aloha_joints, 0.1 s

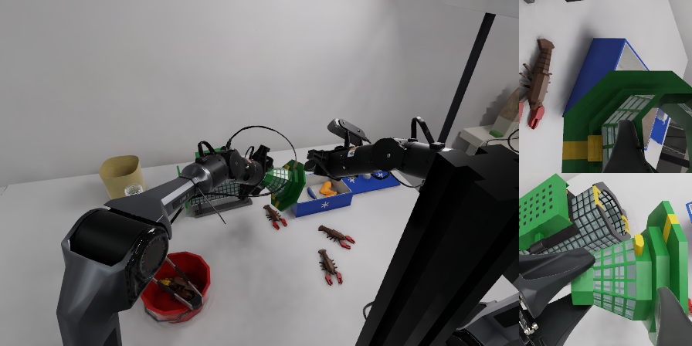R joints 18 78 -58 20 20 19, 384 -138 235, 73 35 -59, -2 -85 -52, 26. L joints -35 108 -87 -17 23 -63, 436 -28 191, 57 -53 -63, 39 -50 77, 50. Camera -143 116 650, 78 -18 -60, -22 -98 0
[-0.608, 1.880, -1.520, -0.296, 0.406, -1.106, 0.50, 0.308, 1.359, -1.021, 0.350, 0.356, 0.324, 0.26]

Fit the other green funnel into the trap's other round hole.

[-0.606, 1.874, -1.524, -0.313, 0.388, -1.096, 0.43, 0.308, 1.359, -1.021, 0.350, 0.356, 0.324, 0.26]
